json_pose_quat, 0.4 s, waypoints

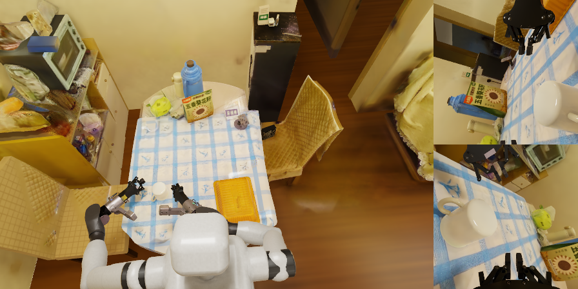R 430 171 130, 78 54 -30, 51 -29 81, 8. L 480 338 130, 68 -72 -10, -31 -17 -94, 8. Camera -94 -47 1373, 53 -2 -85, -7 -100 -3
{"right": {"position": [0.430, 0.171, 0.130], "rotation": [0.119, 0.556, 0.585, 0.578], "gripper": 0.008}, "left": {"position": [0.480, 0.338, 0.130], "rotation": [0.139, -0.387, 0.631, -0.658], "gripper": 0.008}}

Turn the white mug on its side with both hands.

{"right": {"position": [0.432, 0.177, 0.108], "rotation": [0.120, 0.554, 0.586, 0.579]}, "left": {"position": [0.478, 0.338, 0.108], "rotation": [0.140, -0.388, 0.629, -0.659], "gripper": 0.007}}
